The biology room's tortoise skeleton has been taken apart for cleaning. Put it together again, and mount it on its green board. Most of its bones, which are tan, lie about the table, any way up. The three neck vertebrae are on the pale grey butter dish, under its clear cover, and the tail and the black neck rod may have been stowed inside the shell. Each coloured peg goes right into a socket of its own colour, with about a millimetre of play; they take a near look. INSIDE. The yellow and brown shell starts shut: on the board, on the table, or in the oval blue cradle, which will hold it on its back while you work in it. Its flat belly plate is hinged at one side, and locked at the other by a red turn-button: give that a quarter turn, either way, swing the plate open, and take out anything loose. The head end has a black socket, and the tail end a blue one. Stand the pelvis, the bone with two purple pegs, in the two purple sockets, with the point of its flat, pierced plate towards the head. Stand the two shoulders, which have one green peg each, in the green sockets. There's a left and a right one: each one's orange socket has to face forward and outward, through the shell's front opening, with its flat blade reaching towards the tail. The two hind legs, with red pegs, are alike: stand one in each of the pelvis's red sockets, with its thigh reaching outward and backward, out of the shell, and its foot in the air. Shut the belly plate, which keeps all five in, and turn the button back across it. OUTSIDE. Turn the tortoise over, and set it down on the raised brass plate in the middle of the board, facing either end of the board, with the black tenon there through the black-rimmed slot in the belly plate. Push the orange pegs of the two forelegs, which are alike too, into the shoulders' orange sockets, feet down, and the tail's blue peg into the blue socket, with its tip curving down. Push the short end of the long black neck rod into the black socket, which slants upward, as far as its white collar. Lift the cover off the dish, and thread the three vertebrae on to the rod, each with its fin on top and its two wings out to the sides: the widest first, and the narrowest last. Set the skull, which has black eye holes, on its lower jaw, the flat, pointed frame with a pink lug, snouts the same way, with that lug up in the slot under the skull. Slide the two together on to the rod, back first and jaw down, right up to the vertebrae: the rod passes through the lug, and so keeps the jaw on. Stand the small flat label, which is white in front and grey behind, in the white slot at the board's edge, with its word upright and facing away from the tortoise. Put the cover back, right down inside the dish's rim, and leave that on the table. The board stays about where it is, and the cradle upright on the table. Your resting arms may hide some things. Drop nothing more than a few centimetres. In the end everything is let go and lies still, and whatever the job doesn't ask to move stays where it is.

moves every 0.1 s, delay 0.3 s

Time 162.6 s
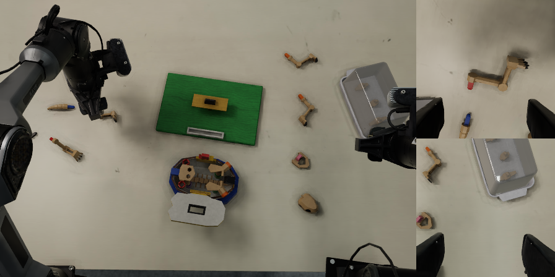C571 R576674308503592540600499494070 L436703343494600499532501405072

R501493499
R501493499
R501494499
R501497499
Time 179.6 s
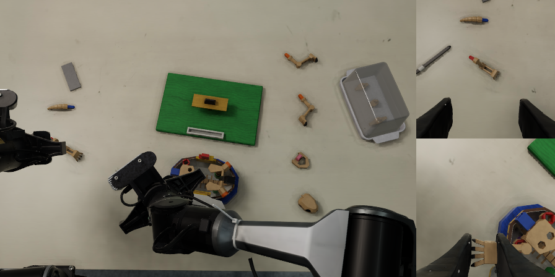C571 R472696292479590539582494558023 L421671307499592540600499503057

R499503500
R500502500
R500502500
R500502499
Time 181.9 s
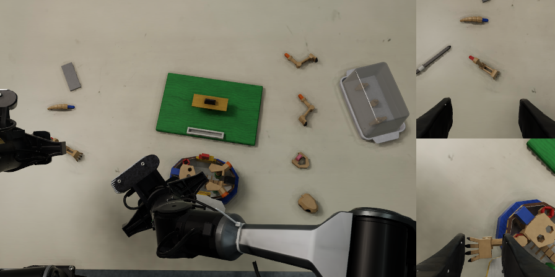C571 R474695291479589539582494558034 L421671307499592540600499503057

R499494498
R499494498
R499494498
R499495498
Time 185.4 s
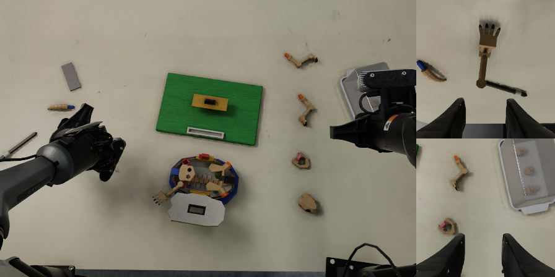C571 R567670313500592540600499501034 L421698317446579530457505410036

R506505494
R502505497
R501505498
R501505498
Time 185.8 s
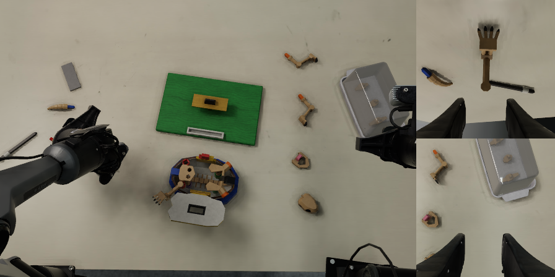C571 R574670307502591541600500495034 L422699317445578531451501413035

R501505498
R501504499
hold
hold
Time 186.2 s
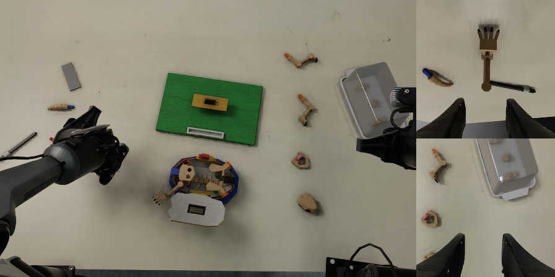C571 R575671307502591540600501494034 L422699317445578532450500413035

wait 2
L495505502
L491510504
L486518507501500501500
L484523511
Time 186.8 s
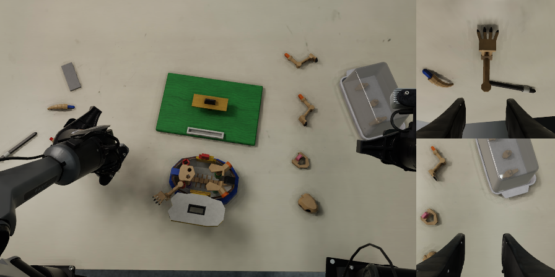C571 R575671306502592540600501494034 L422699317445578532450500413035

L485522511
L488518510
L493511506
L497506504
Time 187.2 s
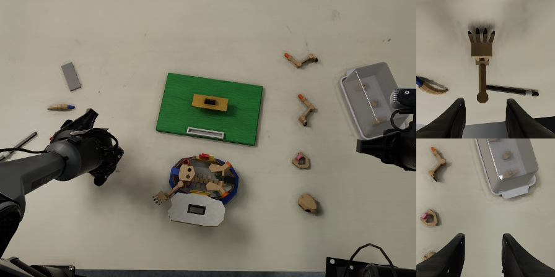C571 R575671307502592540600501494034 L417704319443576532448497414035

L500503502
L500502501
L500501501501499498471
L500501501501499498471
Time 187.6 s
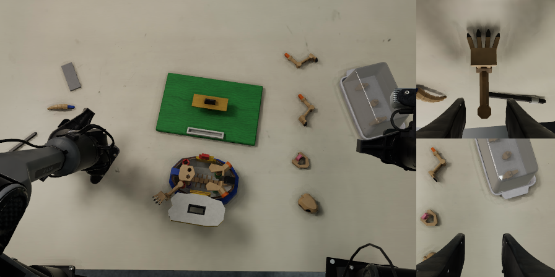C571 R575671307502592540600501494034 L415708321444576532448498415035

L500501501501499499484
hold
hold
hold
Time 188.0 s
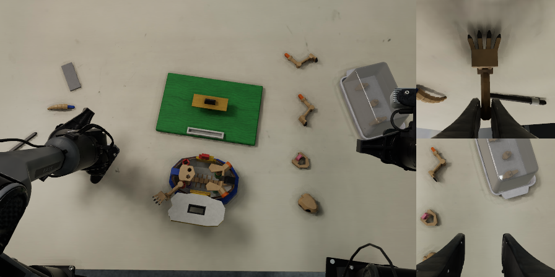C571 R575671307502592540600501494034 L415708321444576533448499414011

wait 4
L500492500
L500484499
L504480497505490494490
L508478496512480489490
L512485495517470484490
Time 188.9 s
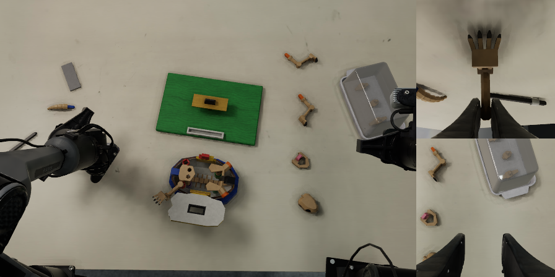C571 R575671307502592540600501494034 L415708321444576533449499414011

L515492494520464482490
L519496494521461480490
L520497494521460480490
L521497494520459480490
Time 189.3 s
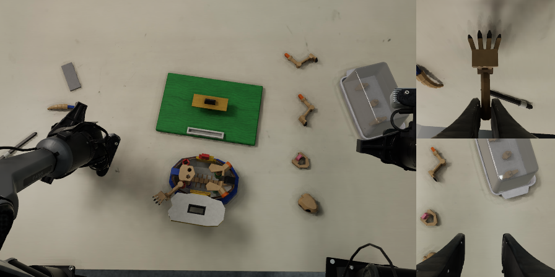C571 R575671307502592540600501494034 L417704319448580530468514406010

L522497495520459479490
L523497495519458479490
L525497495519458479490
L527498496518458480490
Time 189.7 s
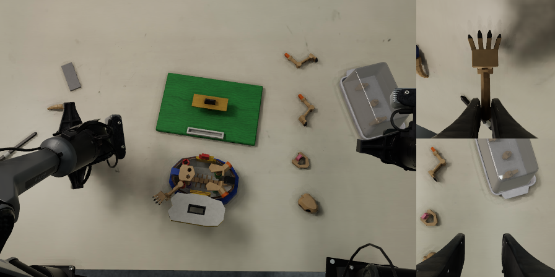C571 R575671307502592540600501494034 L423705317453584525515536408010

L528497496517457480490
L529497497516457479490
L530497496516457479490
L531496496515456480490
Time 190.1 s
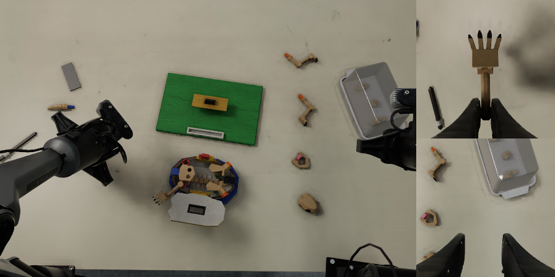C571 R575671307502592540600501494034 L429706314459589521561544434010

L531495497514456480490
L532494497512456480490
L532494497511456480490
L533493496510455481490
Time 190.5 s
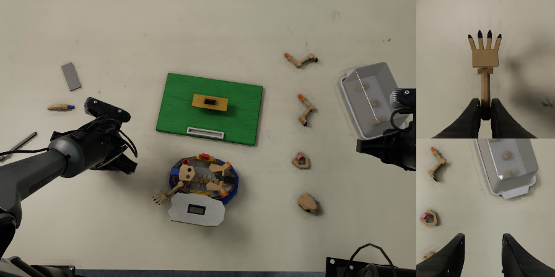C571 R575671307502592540600501494034 L437707312467593517591536478010

L533493496510455481490
L532493497508456482490
L531494497507458483490
L525499499505470487490
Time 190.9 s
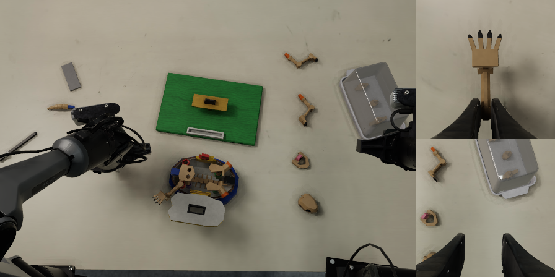C571 R575671307502592540600501494034 L445708309476596512594519529010

L519504500504481491490
L512503502502491494490
L508501501501497497490
L505500499
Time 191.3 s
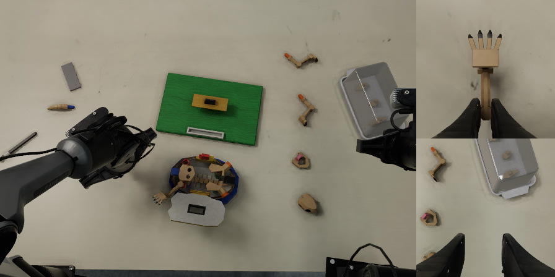C571 R575671307502592540600501494034 L452708308485598511575504566010

L504499499
L504499499
L504499499
L503499499
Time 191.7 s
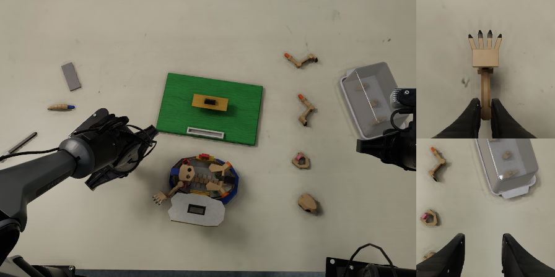C571 R575671307502592540600501494034 L454708309487598512572501569010

L503499500
L502499500
hold
hold
hold
